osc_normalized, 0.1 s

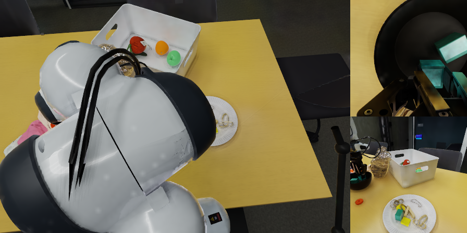R 452 171 66, 0 -1 -100, -1 100 -1, 32. Camera -7 -8 820, 47 -9 -88, -19 -98 0

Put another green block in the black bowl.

[-0.002, -0.001, -0.011, 0.000, 0.000, 0.000, 0.99]
